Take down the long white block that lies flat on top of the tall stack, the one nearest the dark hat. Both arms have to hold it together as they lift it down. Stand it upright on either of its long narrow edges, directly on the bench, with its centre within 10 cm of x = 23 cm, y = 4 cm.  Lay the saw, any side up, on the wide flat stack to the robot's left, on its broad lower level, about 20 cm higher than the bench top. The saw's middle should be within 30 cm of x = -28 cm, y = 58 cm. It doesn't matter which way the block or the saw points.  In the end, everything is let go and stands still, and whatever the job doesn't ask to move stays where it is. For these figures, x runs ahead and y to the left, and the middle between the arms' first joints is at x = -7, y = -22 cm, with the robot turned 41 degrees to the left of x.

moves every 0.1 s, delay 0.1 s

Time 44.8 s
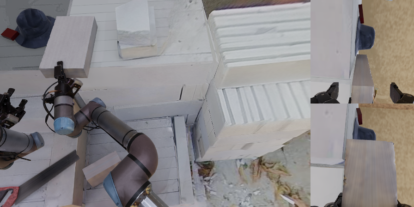C561 R397705410481497598497400496075 L357707375524500597494400502087

R504486497503500502490 L501500500
R504488496
R504489495 L501500501
R504488494 L502500501
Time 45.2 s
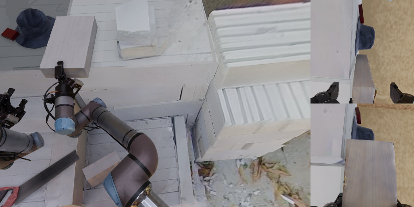C561 R398704410481495598497400495076 L357707375524500597494400502087

R505487493 L502500501
R505487491 L503500501500501500500
R505487490 L503500501
R505487490 L503500501
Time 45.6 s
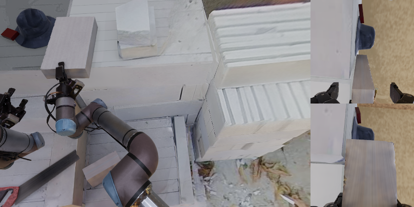C561 R399704409481495598497400495076 L357707375525500597494400502087

R505487490 L504500502
R505487490 L504499502500502500500
R505487490 L504499502
R500500500500500500490 L500500500500500500500
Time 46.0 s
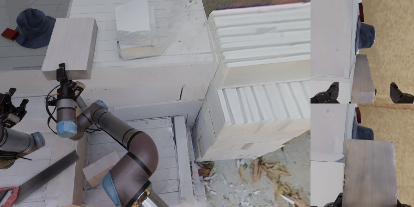C561 R400704407482495598497400495076 L358707375525500597494400502087

L500500500
R498498502
R498497502
R499498502
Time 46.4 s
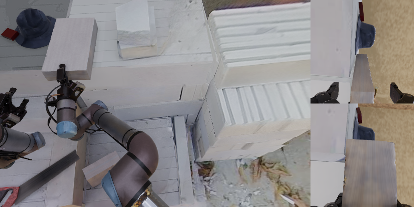C561 R400705407482496598497400495075 L359707375525500597494400502087

R500497502
R501496502
R501496502
R501496502
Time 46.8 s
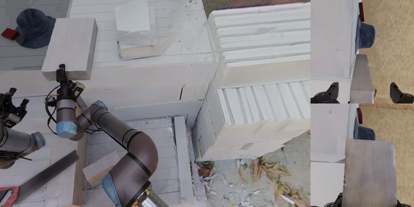C561 R399706407481496598496400495075 L358707375525500597494400502087

R501494502
R502492502
R502489502
R502488502501500502490
R502486502
R502483502
R502481502502500502490
R502480502503500502490
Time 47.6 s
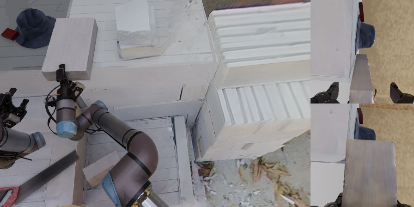C561 R399706407481496598496400496075 L359707375525500597494400502087

R503481500503500502490
R503482498503500502490 L501500500
R504483497502500502490
R505484495 L501500501
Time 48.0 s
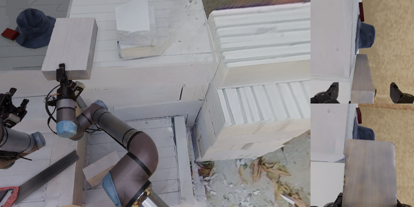C561 R400705407481496598497400495076 L359707375525501597494400502087

R505485494 L502500501500501500500
R505486493 L503500501
R505487492 L503500501
R505487492 L503500501
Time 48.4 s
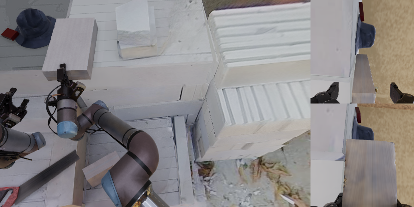C561 R401704406482495598497400495076 L359707375526500597494400502087

R505487491 L503500501
R505487491502501502490 L503500502
R505487491 L503500502500501500500
R505487491 L504499502
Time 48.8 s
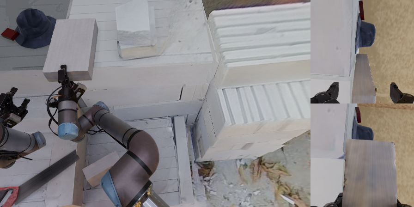C561 R402704404482495598497400495076 L360707376526500597494400502087

R505488491 L504499502
R505488491 L504499502500502500500
R505488491 L505499502
R505488491 L505499502
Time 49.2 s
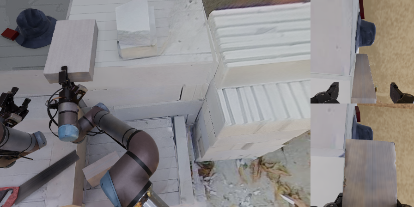C561 R404704403483495598497400494076 L361707376527501596494400502087

R505488491 L505499502
R505488491 L505499502500502500500
R505488490 L505499502
R505488490 L506500502
